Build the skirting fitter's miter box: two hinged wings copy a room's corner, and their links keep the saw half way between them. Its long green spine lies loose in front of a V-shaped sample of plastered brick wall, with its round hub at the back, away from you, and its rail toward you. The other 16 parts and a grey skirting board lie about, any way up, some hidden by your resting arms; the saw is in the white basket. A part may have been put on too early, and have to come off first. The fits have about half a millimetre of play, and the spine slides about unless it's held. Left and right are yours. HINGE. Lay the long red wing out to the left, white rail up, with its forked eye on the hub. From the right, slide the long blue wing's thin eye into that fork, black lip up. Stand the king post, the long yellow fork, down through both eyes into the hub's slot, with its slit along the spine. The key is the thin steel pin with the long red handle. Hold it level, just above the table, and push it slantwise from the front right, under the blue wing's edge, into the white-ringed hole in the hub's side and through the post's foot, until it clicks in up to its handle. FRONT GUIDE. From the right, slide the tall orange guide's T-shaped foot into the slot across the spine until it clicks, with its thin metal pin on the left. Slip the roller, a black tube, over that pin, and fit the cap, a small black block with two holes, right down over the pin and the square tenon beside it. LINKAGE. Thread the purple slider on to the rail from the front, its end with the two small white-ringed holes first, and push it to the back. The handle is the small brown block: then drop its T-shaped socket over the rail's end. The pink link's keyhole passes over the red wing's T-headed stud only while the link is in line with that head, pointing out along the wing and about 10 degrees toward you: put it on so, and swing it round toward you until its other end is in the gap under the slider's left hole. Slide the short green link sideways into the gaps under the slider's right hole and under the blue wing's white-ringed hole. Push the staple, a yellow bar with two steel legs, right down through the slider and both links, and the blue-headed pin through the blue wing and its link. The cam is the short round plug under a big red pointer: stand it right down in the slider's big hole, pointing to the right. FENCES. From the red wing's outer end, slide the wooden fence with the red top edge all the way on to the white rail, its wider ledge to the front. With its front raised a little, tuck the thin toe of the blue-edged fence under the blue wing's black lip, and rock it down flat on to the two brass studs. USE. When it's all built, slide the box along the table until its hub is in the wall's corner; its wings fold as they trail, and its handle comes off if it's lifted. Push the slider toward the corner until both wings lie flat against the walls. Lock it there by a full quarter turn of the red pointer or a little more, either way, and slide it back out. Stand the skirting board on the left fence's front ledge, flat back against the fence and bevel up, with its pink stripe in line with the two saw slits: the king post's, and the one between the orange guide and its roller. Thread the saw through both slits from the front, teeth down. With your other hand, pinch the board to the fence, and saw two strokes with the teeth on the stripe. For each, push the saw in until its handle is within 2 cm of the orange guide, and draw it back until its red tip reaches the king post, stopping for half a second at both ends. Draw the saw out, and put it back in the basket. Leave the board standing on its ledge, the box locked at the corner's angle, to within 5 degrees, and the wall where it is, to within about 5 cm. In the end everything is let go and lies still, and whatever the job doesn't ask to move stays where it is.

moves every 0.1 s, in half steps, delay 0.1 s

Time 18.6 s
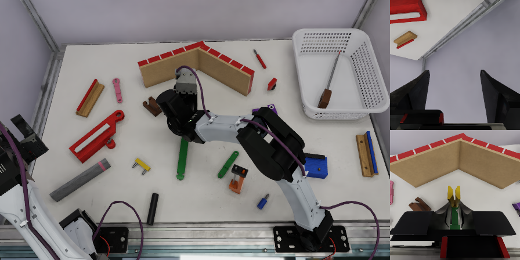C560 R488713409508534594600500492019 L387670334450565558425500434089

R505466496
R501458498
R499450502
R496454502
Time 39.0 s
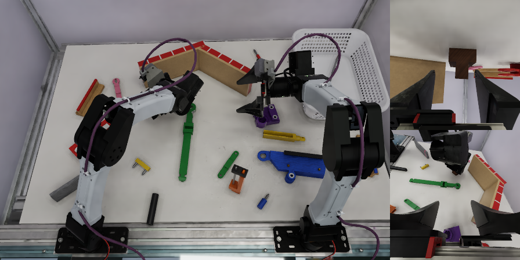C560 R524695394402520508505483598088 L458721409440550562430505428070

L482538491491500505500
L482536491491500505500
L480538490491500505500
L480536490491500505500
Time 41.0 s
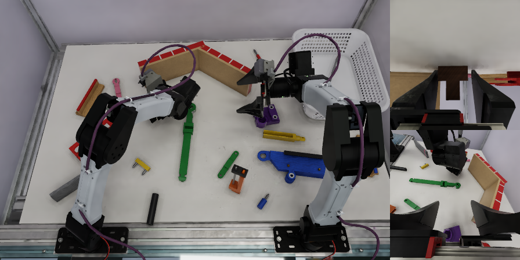C560 R524696394402520508505483598088 L455727408438551560430500429049

L500500497500500500461
L500500500500500500461
L498500499500500500461
hold
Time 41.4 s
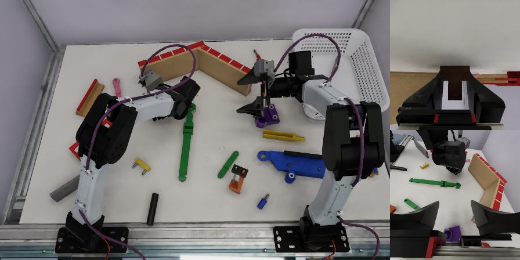C560 R524696394402520508505483598088 L455727408438551560430500429040

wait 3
L500482497
L500466497
L483444499500496500490
L464424500500492500490
L433400501501484498490
L408376505504478498490
L402376505510476497490
L409388503511478496490
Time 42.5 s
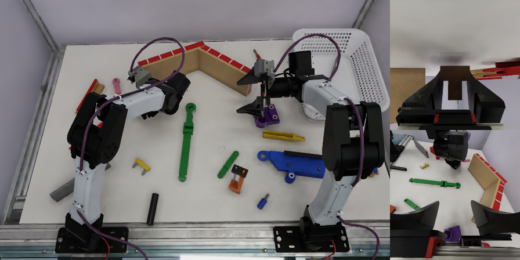C560 R524696394402520508505483598088 L444722406433552553436494424040

L418408498512480497490
L419428490510480497490
L413442481507480501490
L410452476506478499490
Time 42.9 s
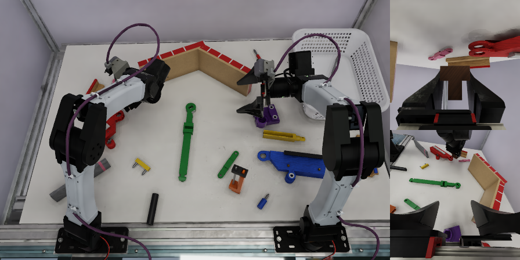C560 R524696394402520508505483598088 L431713406428552546445497417040

L409456470506478499490
L411456471507478501490
L415460470507480501490
L416462468510478500490
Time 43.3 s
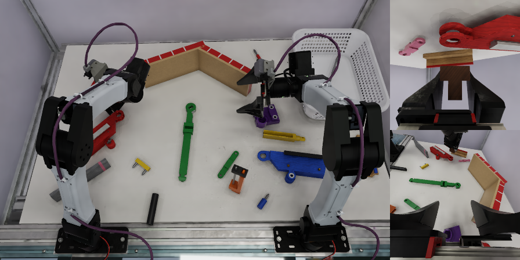C560 R524696394402520508505483598088 L416712401423552536455495411040

L417466466510478500490
L420468469513478500490
L422474470514478501490
L425482470514478501490
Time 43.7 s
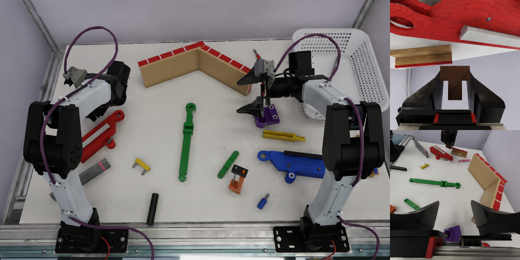C560 R524696394402520508505483598088 L403713394419553526466493406040

L428486469514480501490
L435496470516480502490
L446498476516484502490
L455498483516486502490
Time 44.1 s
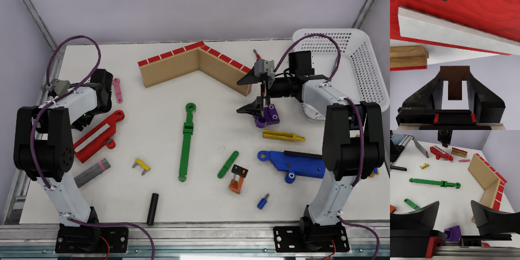C560 R524696394402520508505483598088 L391717386417553516476493403040

L465494493518488503490
L476480504518492503490
L484482511518496503490
L489484514516496502490
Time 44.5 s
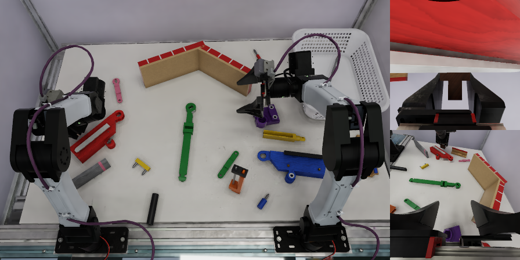C560 R524696394402520508505483598088 L387721382416553512482493402040

L490488513515496504490
L490488513513496503490
L491492511512498504490
L491496508510496503490
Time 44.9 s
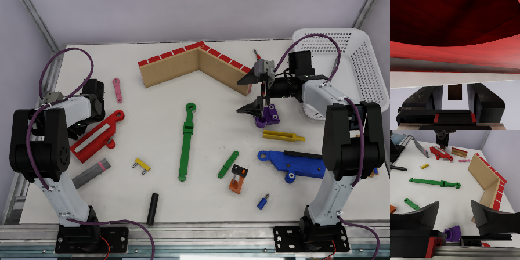C560 R524696394402520509505483598088 L386723382416552513482496402040

L491498508510496503490
L490498510508496503490
L491496511508498503490
L493494509506498502490
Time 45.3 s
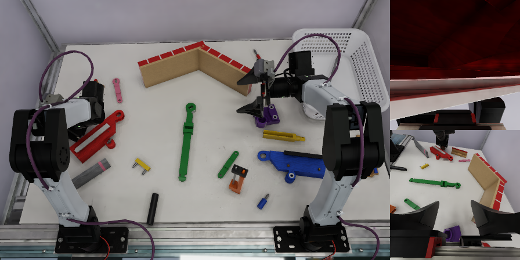C560 R524696394402520509505483598088 L386724381416552513483497402040

L493492509506498502490
L494490511505498504490
L495490509
L495490509
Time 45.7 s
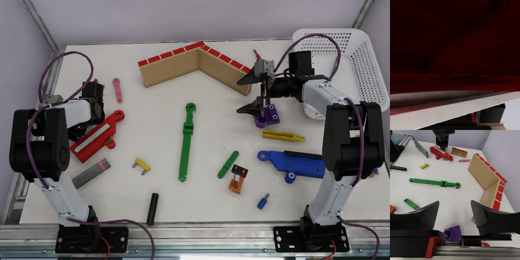C560 R524696394402520509505483598088 L385725381416552513483498401040

L495490509
L495490509
L497490508
L497490508
L497488508
L497488508
L495490506
L498494503
hold
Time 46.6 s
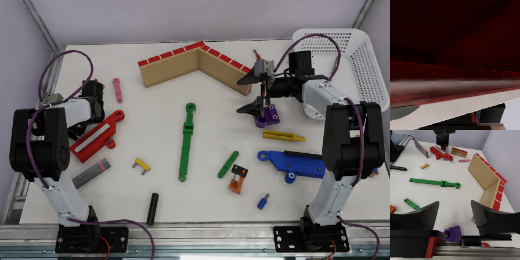C560 R524696394402520509505483598088 L385724382415551514483499401040

hold
L500506500
L500512500
L500514500
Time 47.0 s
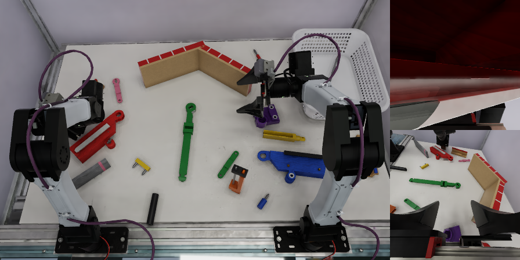C560 R524696394402520509505483598088 L385724383415550514484499401040

L501518498
L500518497
L501518496
L501518493
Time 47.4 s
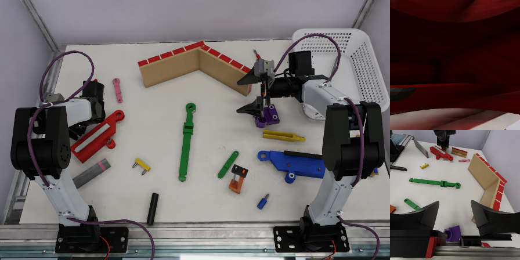C560 R524696394402520509505483598088 L385725383415550514484500401040

L500516490
L501514488
L500514487
L501514486
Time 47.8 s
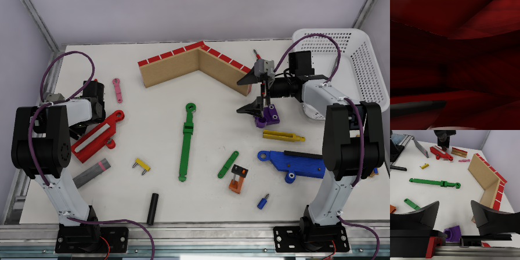C560 R524696394402520509505483598088 L385725384415550515484501401040

L501514486
L501514486
L500512487
L501506493
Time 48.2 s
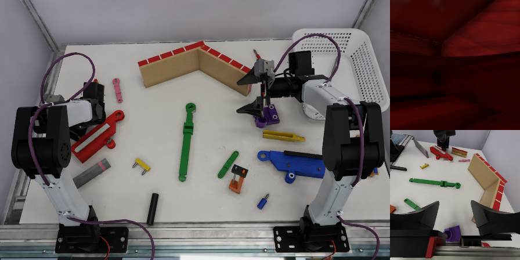C560 R524696394402520509505483598088 L385726383415550514484500401040

hold
hold
hold
L500500500501500498514
L500500500501500498509
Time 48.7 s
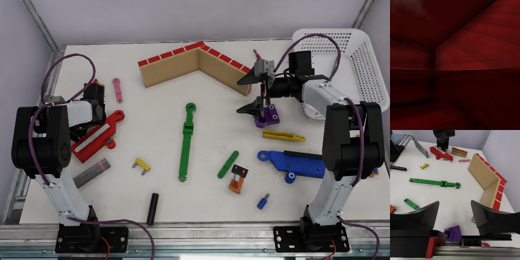C560 R524696394402520509505483598088 L385727382415550514484499401040

L500500500501500498508
hold
hold
hold
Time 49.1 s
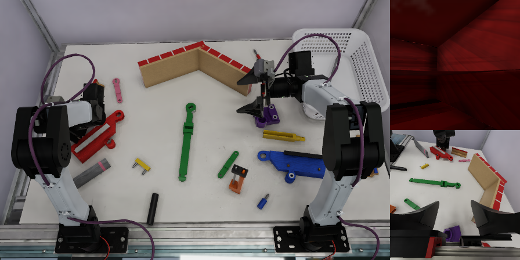C560 R524696394402520509505483598088 L384727383414550514484500401049

hold
R483516499490504487500 L507492498
R464532497481510475500 L510482497
R449546494473516466500 L515466497
R442550490468520460500 L520450497
R448550492467528457500 L526432502492508494500
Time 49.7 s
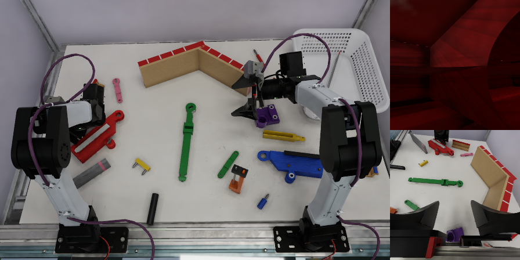C560 R519700393405530509506489599088 L384726381415551512485497401048

R457546497469534456500 L528418509485514491500
R461540498471540455500 L533414510475524486540
R464534497476542456500 L533420503466530482540
R466524499482546458500 L533436493459536478528
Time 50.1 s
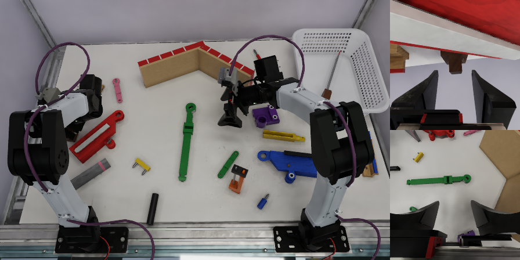C560 R510709389415551512515502599088 L386717381417554512481492402073

R466514502486548459500 L534446488454540477500
R468504503492552461500 L535456487454542477500
R469496504498556463500 L535460487456544476500
R470488502503558467500 L533464487458544475500
